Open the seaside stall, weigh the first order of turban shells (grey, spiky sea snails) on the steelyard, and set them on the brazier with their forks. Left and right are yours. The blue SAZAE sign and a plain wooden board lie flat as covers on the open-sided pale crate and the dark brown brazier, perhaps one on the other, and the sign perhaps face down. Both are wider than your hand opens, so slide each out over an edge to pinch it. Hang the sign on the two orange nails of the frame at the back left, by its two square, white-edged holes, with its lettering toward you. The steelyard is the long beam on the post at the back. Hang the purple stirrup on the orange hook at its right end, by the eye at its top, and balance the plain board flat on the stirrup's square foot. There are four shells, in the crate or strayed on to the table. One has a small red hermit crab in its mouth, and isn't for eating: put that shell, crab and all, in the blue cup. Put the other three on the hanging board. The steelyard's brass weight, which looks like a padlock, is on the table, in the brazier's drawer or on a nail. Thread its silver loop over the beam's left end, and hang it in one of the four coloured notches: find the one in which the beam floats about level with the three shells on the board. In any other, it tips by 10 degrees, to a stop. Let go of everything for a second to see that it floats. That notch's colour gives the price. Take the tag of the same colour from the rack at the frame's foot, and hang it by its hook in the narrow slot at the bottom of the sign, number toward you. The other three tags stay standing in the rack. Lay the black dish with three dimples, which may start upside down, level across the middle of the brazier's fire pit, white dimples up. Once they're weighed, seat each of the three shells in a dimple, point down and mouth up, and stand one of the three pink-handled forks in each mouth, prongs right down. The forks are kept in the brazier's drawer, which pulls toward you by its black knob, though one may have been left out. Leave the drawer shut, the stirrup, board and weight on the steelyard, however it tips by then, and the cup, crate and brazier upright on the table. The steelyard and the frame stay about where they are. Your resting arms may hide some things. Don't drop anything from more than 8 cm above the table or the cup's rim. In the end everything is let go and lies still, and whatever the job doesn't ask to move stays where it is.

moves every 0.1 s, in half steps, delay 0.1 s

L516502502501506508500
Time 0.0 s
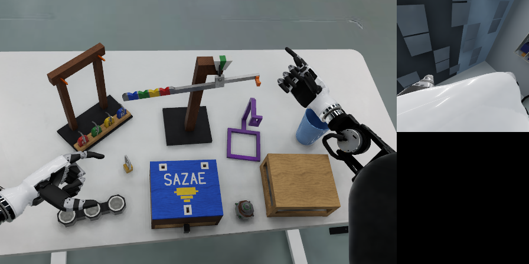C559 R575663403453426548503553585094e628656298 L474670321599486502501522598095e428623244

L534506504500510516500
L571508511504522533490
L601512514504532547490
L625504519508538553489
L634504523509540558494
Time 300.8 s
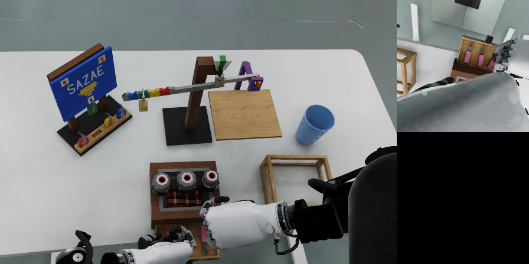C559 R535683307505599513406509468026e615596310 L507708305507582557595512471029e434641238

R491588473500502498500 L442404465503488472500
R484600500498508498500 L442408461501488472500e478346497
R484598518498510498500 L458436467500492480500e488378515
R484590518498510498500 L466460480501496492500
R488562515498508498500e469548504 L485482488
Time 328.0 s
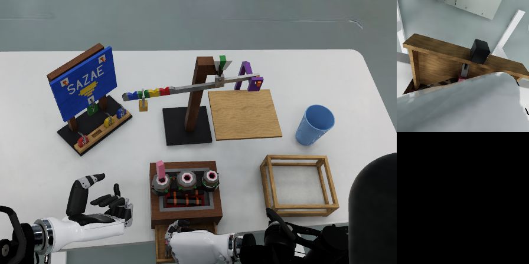C559 R520719310500595530407511465013e617674282 L477672323513525596569568473028e429603238

R500500500500500500492
R500500500500500500492
R500484500
R500468500
R498448502
R500440504
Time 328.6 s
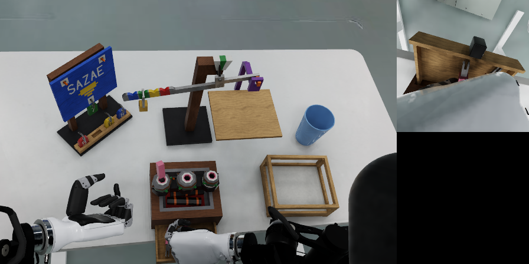C559 R520714309500595530407511465013e617673283 L477672323513525596569568473028e429603238

R500452504
R500468502
R502488500
R500494502e503492510
Re503494510
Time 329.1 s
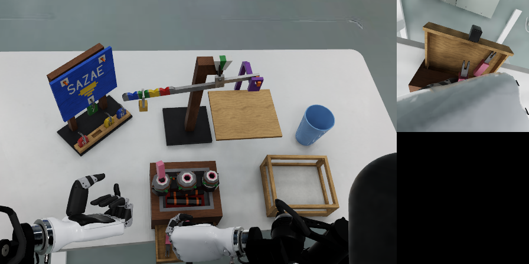C559 R520706309500595530407511465013e617672285 L477672323513525596569568473028e429603238

hold
hold
hold
R504494499507498505492
R507486495513498512492
R518470486523494529492
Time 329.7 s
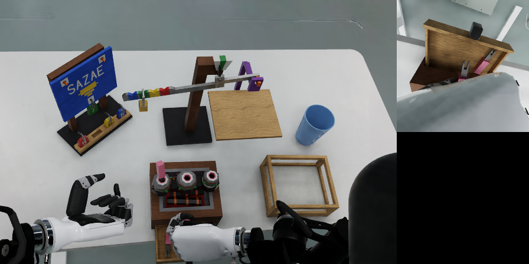C559 R521704309495594535407509465013e622671284 L477672323513525596569568473028e429603238

R525456481535492543492
R534456482539494541492
R532456486542494537492
R521456525550502518492
R511458560555512499492e499502496
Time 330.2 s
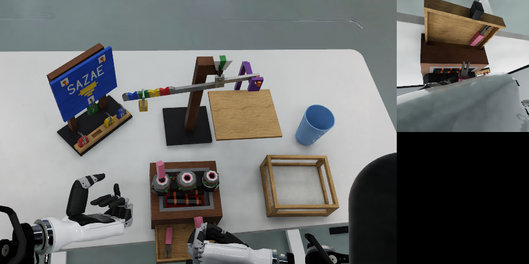C559 R526692308466570563409492460013e636670274 L477672323513525596569568473028e429603238

R499448589553518492492
R494442596549520492492
R485446591556516501492
R474452579562508508492
R465478558559504511492
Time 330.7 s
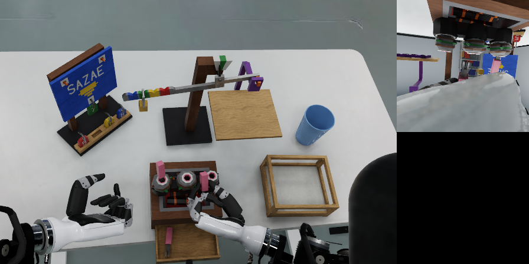C559 R525677331479524595404513476013e630671278 L477672323513525596569568473027e429603238

R458490545559502513492
R465504526541500509492
R476504517525500507492
R487500506512500503492
R494502501
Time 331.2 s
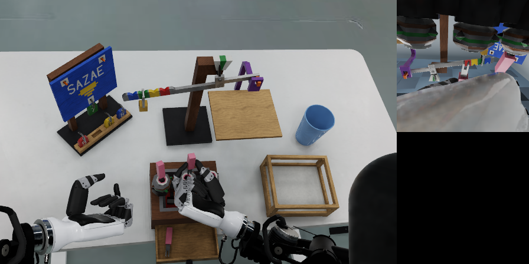C559 R519677337480491597403512481013e620673281 L477672323513525596569568473027e429603238

hold
R498498498
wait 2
R496502500498498500492
R496506500
R496508500496498498492
R498508500
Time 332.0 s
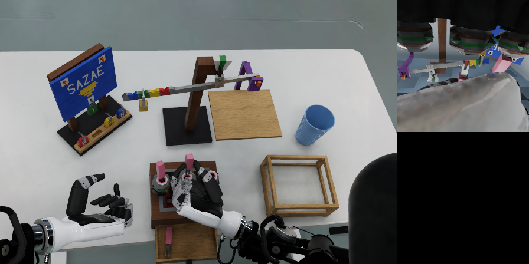C559 R518677337479491597403513480013e619673282 L477672323513525596569568473027e429603238

R498510498
R500514498498500498492
R500514496e501496506
R500514496
R502514498
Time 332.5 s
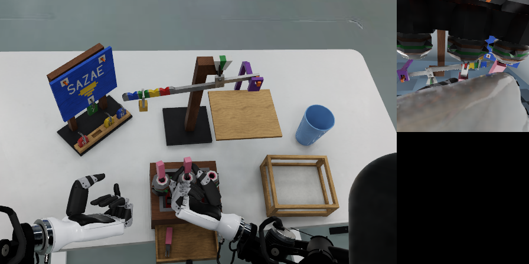C559 R517680336478493597403513479013e618673282 L477672323513525596569568473027e429603238

R504514500
R502514498
R500516498
R500514498
R500508498
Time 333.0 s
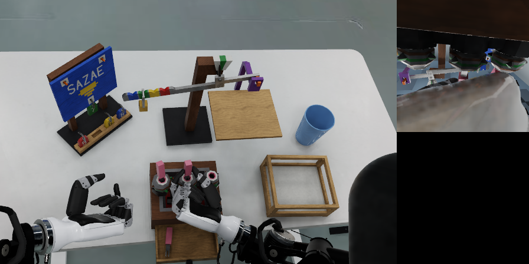C559 R518683336478493597403514480013e618674282 L477672323513525596569568473027e429603238

hold
hold
hold
R500500498500500500514
R500500498500500500509
R500500500500500500506
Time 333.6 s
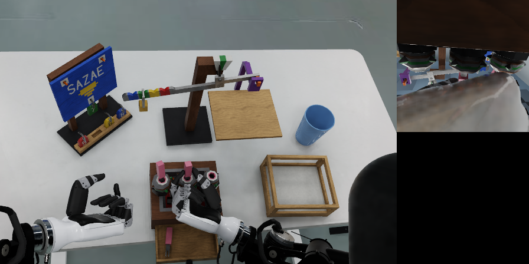C559 R518684336479493597403514480013e618674281 L477672323513525596569568473027e429603238

hold
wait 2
R500500500500500500506
R500500500500500500506
hold
hold
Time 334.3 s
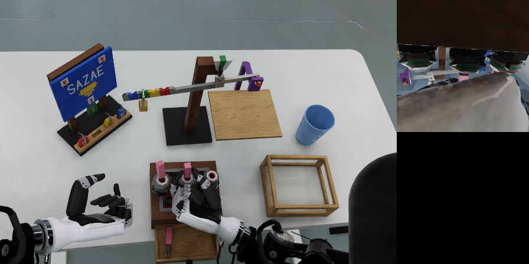C559 R518684336479493597403514480016e618674281 L477672323513525596569568473027e429603238

hold
hold
R500500500500500500511
R500500500500500500511
R500500500500500500506
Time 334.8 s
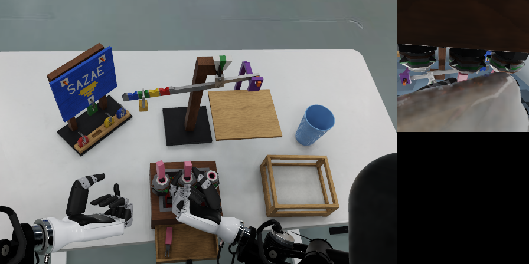C559 R518684336479493597403514480024e618674281 L477672323513525596569568473027e429603238

hold
hold
hold
R504500486
R507502473
R513506457
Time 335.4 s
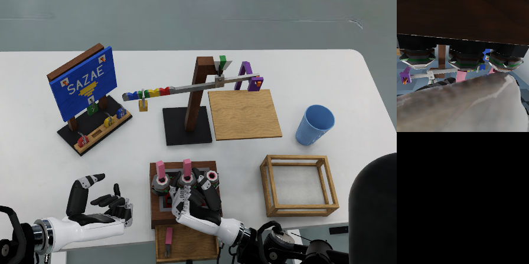C559 R518683333478493597403513479024e619674280 L477672323513525596569568473027e429603238

R518508450
R515508460
R509508475
R505504491
R504502497
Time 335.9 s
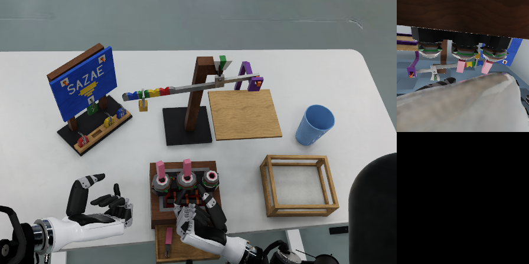C559 R520684325478493597403514479024e622675276 L477672323513525596569568473027e429603238

R504502500
hold
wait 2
R501510490494496497500
R501518478487492492500
R500536452469484486507
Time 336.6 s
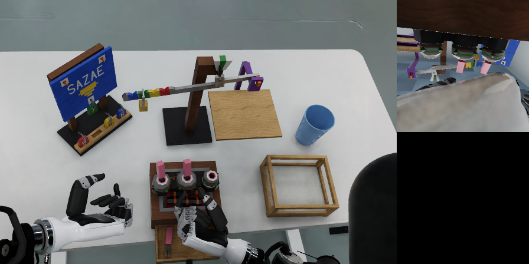C559 R521686324477496597404515477024e623675276 L477672323513525596569568473027e429603238

R500550434456476481507
R498546437443480485507
R496534453437488490505
R488516468432498500505
R486508482431504502500
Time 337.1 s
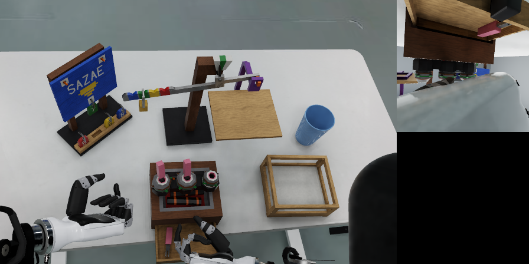C559 R520697311466544583410509458030e630673275 L477672323513525596569568473027e429603238

R482502486429506505505
R479500487427508505500
R479500489427508505505
R477498489429508507500
R480504496439506501505e449526474
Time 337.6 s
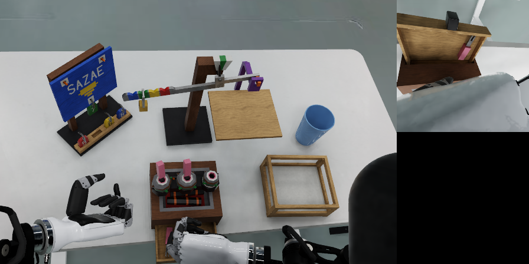C559 R516700308468586539407480468034e625675274 L477672323513525596569568473027e429603238

R484514500450504494500e426536447
R489532505482498480507
R493544511512490467507
R496536514520488472506
R497522510514492482500e494484546
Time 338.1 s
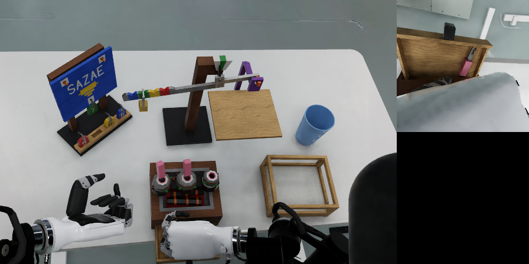C559 R514709310486596523405493470040e614678273 L477672323513525596569568473027e429603238

R497510506507496491500e502486532
R501502504
hold
hold
hold
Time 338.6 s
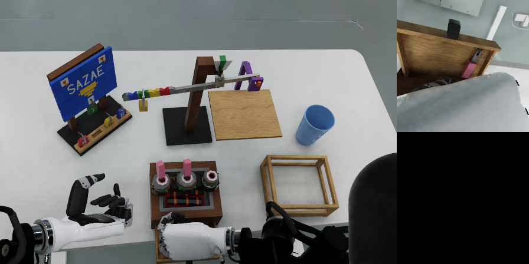C559 R514710310489596526405498468041e613677277 L477672323513525596569568473027e429603238

hold
R498504502
R498512502
R498516502
R498512500
R498512502
R496514501e501496508
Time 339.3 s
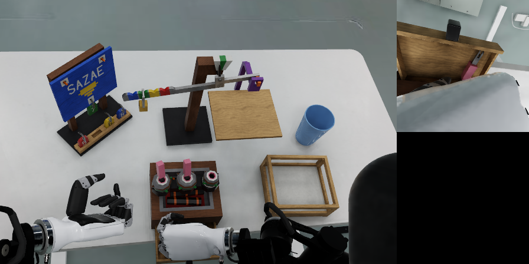C559 R514713311489596526405498468041e613677277 L477672323513525596569568473027e429603238

R496514501e501496506
R500510502
R502512502
R500514502
R500518502
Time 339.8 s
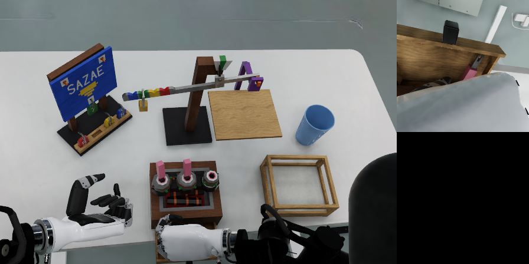C559 R513716311489596526405498468041e613676278 L477672323513525596569568473027e429603238

R498512502
R498504500
hold
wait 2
R498500500502500502495
R498502500503500504495
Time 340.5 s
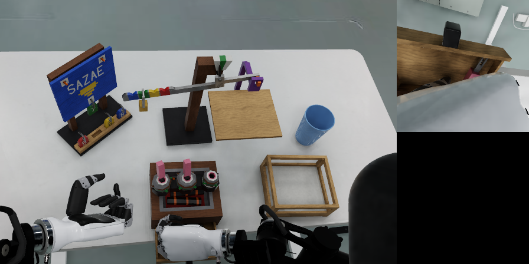C559 R513717311489596526405497468041e613677277 L477672323513525596569568473027e429603238

R500504498503502504491
R504506500501502504492
R504504500503502504489
R504506500503502504493
R502506498503502504490
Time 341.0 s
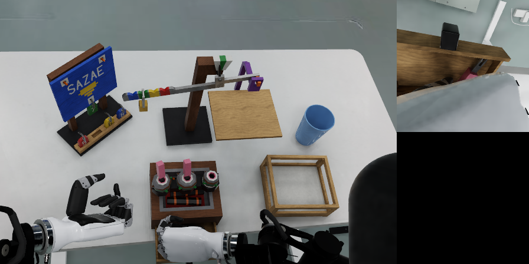C559 R513718311485595529405495469026e614677275 L477672323513525596569568473027e429603238

R502504498503502504493e503508478
R502504498502502502482e500506482
R500502498500502502486
R498500500500500502492
R500500500500500500492
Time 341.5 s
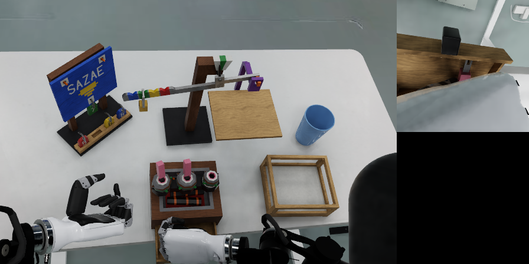C559 R513719311484594530405493470013e615678273 L477672323513525596569568473027e429603238

R500500500500500500492
R504486499
R508472497
R515452496
R519444492
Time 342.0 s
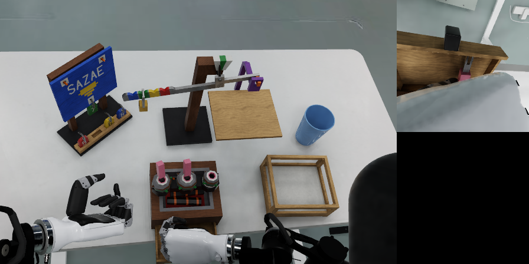C559 R514715310484594530405493470013e616678273 L477672323513525596569568473027e429603238

R515454496
R510470497
R506486501
R502494502
hold
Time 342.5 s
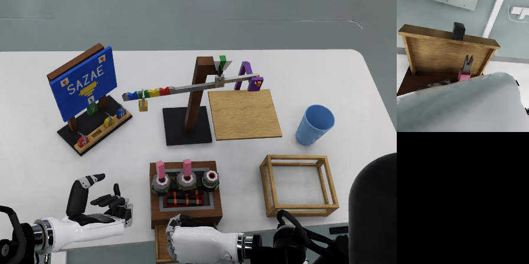C559 R517707309484594530405493470013e620677273 L477672323513525596569568473027e429603238

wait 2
R512496497510496499492
R525494493519492496492
R550486484537486492492
R569476480555482493492
R557450497563486500492
